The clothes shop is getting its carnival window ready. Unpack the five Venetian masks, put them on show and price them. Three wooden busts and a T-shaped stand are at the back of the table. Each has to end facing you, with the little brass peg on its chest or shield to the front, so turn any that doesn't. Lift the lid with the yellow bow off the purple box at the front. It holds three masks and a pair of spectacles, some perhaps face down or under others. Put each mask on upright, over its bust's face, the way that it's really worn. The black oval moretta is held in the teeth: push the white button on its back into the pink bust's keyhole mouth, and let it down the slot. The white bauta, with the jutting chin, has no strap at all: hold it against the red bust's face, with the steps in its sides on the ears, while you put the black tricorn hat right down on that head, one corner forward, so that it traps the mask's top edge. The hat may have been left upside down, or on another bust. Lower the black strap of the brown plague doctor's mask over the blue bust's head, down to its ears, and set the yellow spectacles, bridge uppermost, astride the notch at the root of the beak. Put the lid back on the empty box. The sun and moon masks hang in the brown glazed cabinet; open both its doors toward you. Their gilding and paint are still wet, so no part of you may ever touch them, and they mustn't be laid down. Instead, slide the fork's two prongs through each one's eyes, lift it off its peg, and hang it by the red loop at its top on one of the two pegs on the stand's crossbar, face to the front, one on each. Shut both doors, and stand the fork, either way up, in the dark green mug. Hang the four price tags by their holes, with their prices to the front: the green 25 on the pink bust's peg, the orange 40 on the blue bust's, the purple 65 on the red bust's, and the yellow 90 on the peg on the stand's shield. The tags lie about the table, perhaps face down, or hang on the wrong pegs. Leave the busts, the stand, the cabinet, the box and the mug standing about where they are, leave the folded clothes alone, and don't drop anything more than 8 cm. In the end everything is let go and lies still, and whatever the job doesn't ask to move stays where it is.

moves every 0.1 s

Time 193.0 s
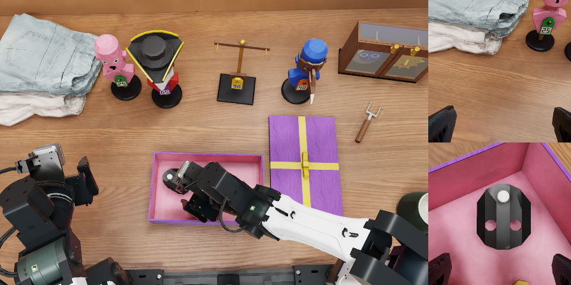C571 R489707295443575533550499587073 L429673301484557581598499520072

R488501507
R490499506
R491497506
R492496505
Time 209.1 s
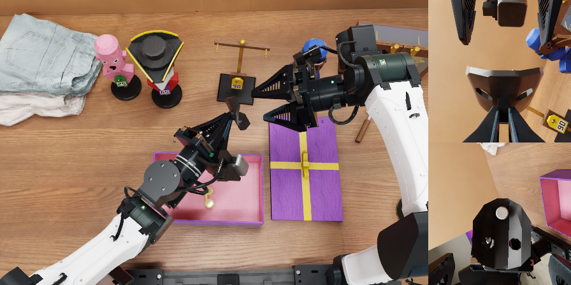C571 R523652321409541501539587469068 L510657318562498579541586469008

hold
R509505496503502494500 L491508491494497498493
R518509491506504489500 L482514482489494496493
R527512489510506483500 L474512479486490491493
R532514486513506480500 L471503482486486486493
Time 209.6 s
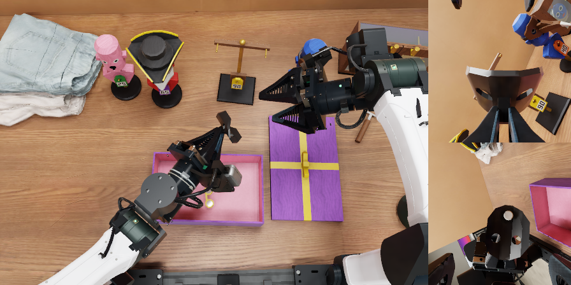C571 R528653320412548507544586473068 L505664313557508581543582462008

R533517488514506479500 L466502494486483483493
R534520491513506478500 L462503503486481481493
R534522491512506478500 L461504509486481481493
R534521491513506478500 L462505510486481481493
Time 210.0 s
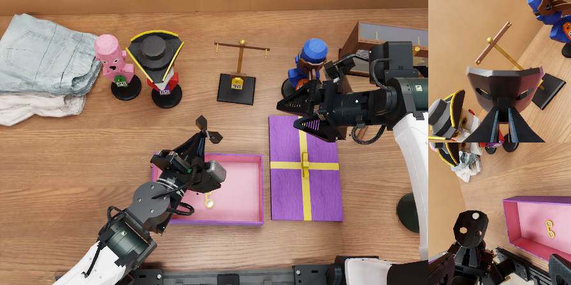C571 R538656317423561520558579481068 L495666312544514589560569460008

R535520491513506477500 L462505512487482480493
R536520491513507477500 L462505514487482480493
R537521491514507476500 L461506515487482480493
R538522490513507476500 L463505516488483480493
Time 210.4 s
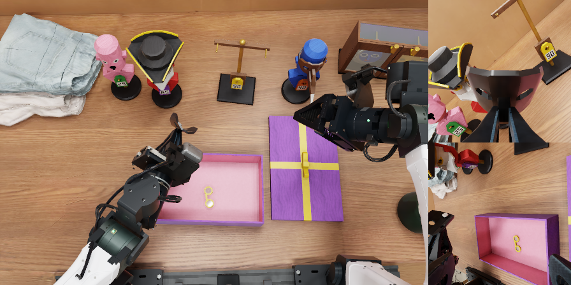C571 R548659314438571535572569488068 L482672317527524593577553464008

R538521490513508476500 L464500517490483479493
R539521491512508476500 L466498518491484479493
R539521490512508477500 L468495522491485479493
R540521490512508477500 L470492525493485479493
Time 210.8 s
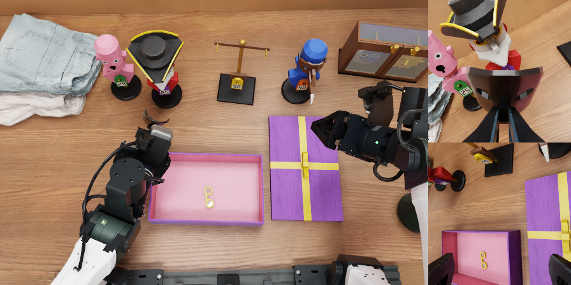C571 R558663312456575550584554493068 L468678322510534593590536477008

R529517492507506482500 L483488519497491483493
R527516493506506483500 L484490520497492484493
R529517494508506482500 L480491524496490484493
R527517493506506485500 L482490523497491486493
